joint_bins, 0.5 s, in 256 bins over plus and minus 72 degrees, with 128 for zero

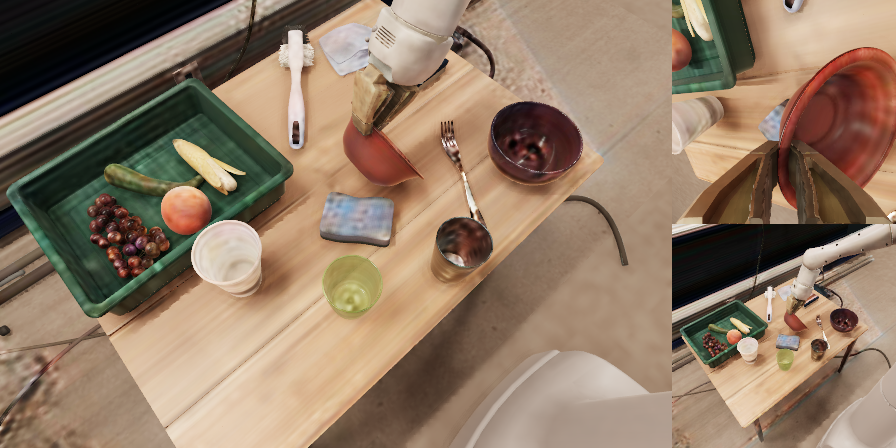R joints -12 43 44 86 -3 50 -143, 555 -30 138, 0 49 -87, -22 -85 -48, 13. Camera 297 271 618, 33 -31 -89, -69 -72 -1

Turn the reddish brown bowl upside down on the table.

104 147 146 109 146 137 92 0
